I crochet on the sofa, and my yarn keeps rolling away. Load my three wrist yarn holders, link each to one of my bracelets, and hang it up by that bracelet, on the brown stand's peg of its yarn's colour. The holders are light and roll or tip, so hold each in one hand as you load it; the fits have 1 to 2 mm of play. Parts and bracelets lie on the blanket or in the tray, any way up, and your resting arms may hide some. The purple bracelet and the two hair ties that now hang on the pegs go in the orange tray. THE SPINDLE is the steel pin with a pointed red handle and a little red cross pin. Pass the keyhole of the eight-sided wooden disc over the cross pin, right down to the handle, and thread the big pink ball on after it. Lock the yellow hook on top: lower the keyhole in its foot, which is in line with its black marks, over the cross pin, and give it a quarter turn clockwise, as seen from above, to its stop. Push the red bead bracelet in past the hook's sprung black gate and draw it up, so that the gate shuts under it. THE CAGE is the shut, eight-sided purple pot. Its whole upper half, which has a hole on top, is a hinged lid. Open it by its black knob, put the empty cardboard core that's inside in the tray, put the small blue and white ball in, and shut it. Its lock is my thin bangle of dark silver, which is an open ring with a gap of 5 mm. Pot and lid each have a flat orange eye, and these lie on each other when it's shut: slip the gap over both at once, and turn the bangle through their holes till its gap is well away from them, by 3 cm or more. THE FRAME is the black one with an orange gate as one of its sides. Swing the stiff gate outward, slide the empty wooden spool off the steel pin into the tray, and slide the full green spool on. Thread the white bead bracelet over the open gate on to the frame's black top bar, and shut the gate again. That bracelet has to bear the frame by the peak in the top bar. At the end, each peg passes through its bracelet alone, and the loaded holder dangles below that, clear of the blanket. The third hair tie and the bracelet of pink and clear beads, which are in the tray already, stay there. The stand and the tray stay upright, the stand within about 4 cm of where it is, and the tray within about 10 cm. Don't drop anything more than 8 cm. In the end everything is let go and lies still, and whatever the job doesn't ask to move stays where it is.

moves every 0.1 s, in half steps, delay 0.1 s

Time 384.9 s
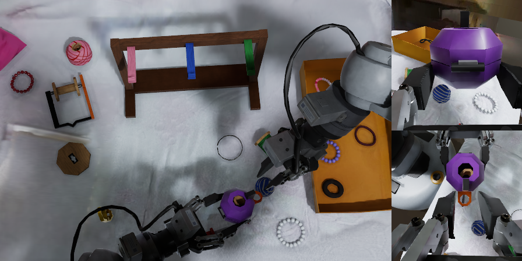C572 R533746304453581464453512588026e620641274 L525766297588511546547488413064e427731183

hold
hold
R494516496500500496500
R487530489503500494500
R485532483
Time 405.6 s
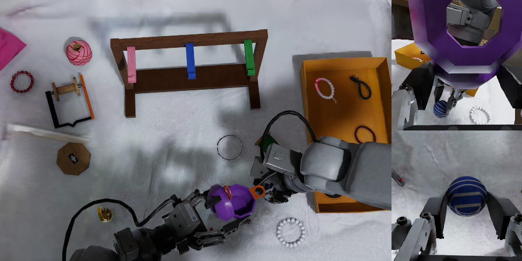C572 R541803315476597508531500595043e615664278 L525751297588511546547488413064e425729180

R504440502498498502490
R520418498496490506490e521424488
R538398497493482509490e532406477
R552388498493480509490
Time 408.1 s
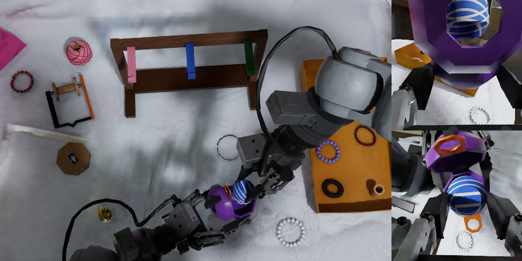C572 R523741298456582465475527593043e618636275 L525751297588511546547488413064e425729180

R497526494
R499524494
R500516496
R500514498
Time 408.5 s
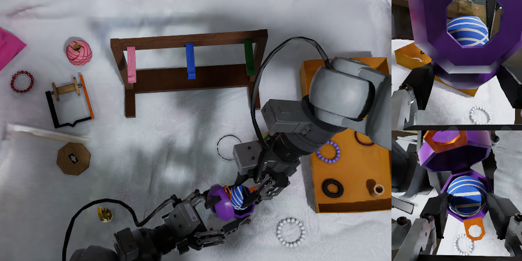C572 R522745297456582464475527593043e617639276 L525751297588511546547488413064e425729180

R500516498
R500518496
R500518498
R500514498
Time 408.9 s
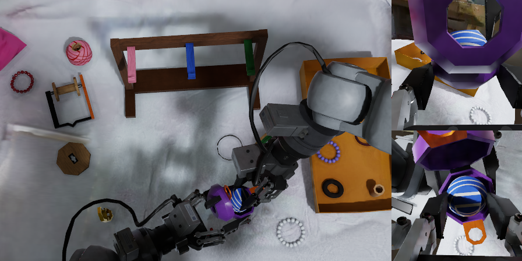C572 R521748296456582464475527593043e617640277 L525751297588511546547488413064e425729180

R502508500e504512498
R502504500e506510497
R502502500502500500514
R502502500502500500507
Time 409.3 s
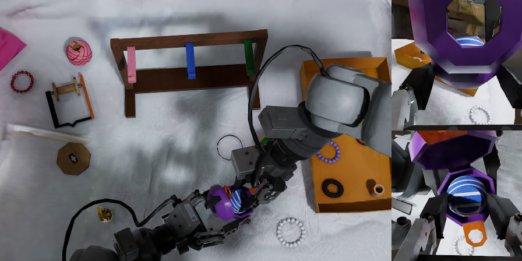C572 R521749296456582464474526593043e617642277 L525752297588512546547487413064e425729180

R502502500500500498506
hold
hold
hold
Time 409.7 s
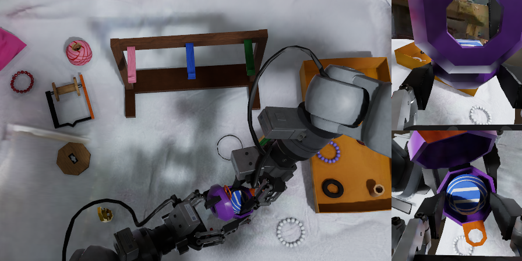C572 R521749296456583465475526593050e617642277 L525752297588512546547487413064e425729180

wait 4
R515472511
R528446522
R531420535504498500476
R528408530506494501476
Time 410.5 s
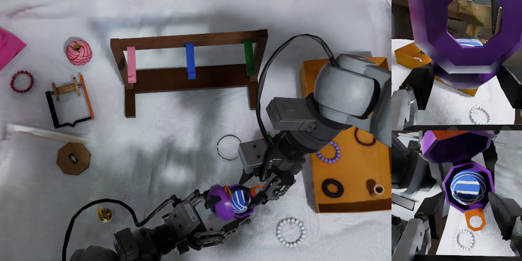C572 R525743298457583464474527593047e619638275 L525752297588511546547487413064e425729180

R505398516512488499483e512462479
R484398503514484497495e501460484
R451410482514480497500
R440430475514478497500
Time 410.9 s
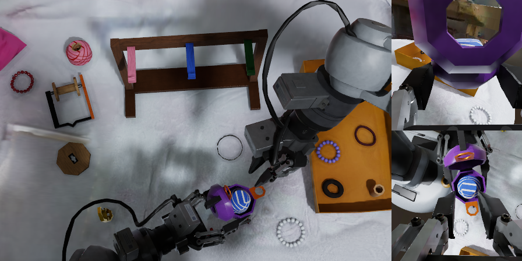C572 R525723301462586466467521592026e620630272 L525752297588511546547487413064e425729180

R438474471514480497500
R446508473512482497500
R460522477508486497500
R467520481506490499500
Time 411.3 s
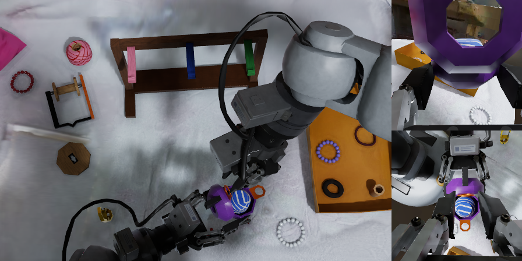C572 R514719296468590470456514589026e613624275 L525752297588511546547487413064e425729180

R483512491504494498500
R493504493
hold
hold
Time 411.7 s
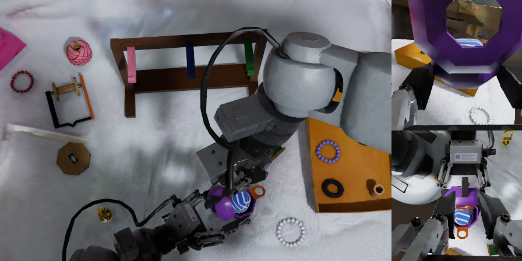C572 R511721295470591471453512587026e610625277 L525752297588511546547488413064e425729180

hold
R493518493
R489534489
R491534485
R495528488
R495524490498500500500
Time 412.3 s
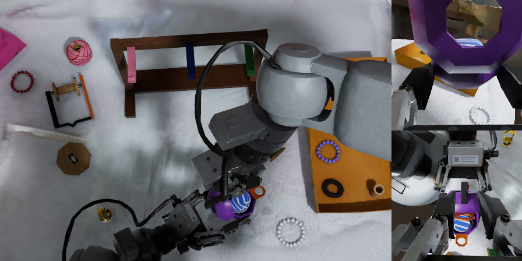C572 R509725293470591471453512587026e609627279 L525752297588511546547487413064e425729180

R495522490
R495520494
R498512496e490490503
R498512496e490488503
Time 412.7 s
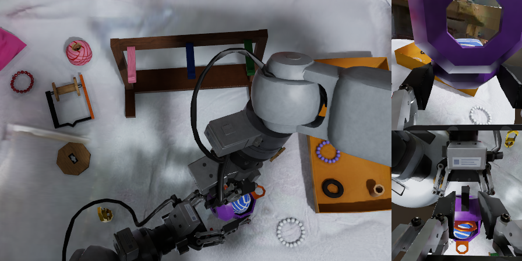C572 R508730292470591471453512587026e608628280 L525752297588511546547487413064e425729180

R498512496
R497514494
R497514494
R498508496498502500495
